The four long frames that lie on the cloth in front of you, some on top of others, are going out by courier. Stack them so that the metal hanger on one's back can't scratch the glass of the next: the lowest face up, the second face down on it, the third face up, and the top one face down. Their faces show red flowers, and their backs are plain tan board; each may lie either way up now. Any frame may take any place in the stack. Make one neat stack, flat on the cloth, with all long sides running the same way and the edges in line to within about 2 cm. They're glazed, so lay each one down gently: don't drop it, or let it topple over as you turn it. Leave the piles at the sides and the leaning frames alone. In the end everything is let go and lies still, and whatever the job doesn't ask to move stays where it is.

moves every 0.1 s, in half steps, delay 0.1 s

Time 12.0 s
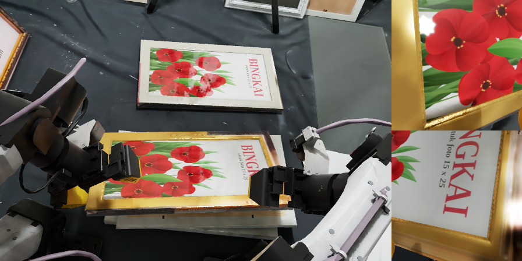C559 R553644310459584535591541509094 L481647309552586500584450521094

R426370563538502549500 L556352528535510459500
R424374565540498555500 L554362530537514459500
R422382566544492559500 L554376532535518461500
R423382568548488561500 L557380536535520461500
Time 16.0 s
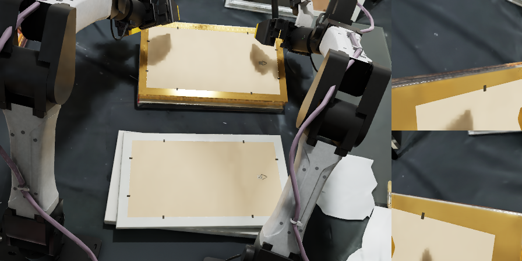C559 R568659422448555566585543531094 L495657421550570551584448488094

R321484471495448544500 L636472438495550464500
R323484470495448544500 L636470438495550464500
R324482472495448544500 L636470438495550464500
R319502465497450544500 L632488437495552464500
R313520459497450544500 L626506433495552464500
R310534451493452547500 L623518431495552464500
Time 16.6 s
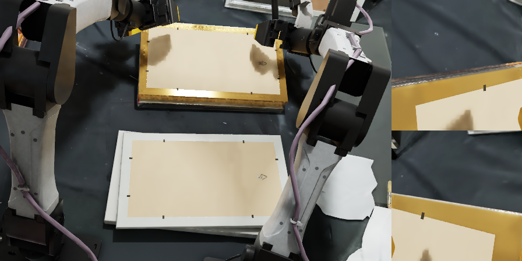C559 R567662421449554567585542531094 L495659421551570551584448488094

R310528449489452547500 L622520433493552464500
R312516455489450547500 L624510437495552464500
R317510459489450545500 L626502441497552464500
R317502463491450545500 L626490443497550464500
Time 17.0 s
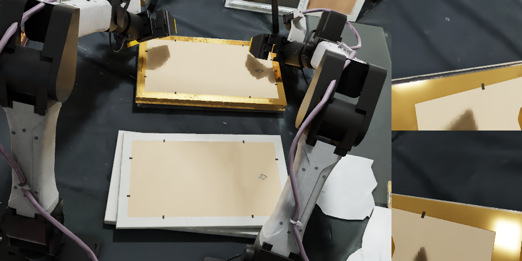C559 R567669419450555566585543529094 L494667419551571549584447488094

R317502463491450547500 L626484441496550466500
R358504474493462537500 L589490460496536476500
R401506485494474527500 L553498478499524486500
R425508489493480521500 L535500487499516490500
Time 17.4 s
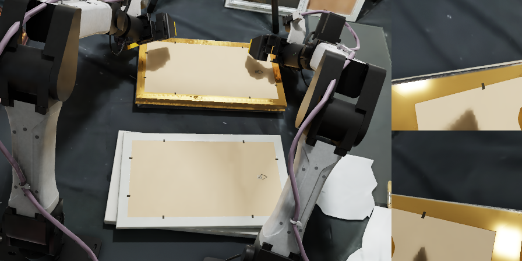C559 R567670419450556566586543528094 L494668419551571549584447488094

R449510494493486517500 L518506497500510496500
R474512500493492511500 L498510504500502500500
R498512506494500504500 L481512513500496504500
R518496501494504504500 L461496515498492504500
R536480493492506505500 L443478516496488504500
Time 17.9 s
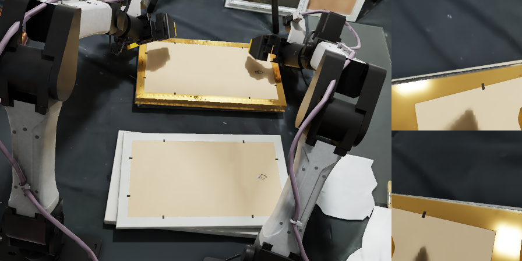C559 R567670419450557565586544527094 L494668419551571548584447489094

R529450478486506503500 L446444500490488503500
R526418468486504501500 L455406491490490501500
R515388461490502497500 L474378478494494498500
R512360465497500492500 L486356477500496496500
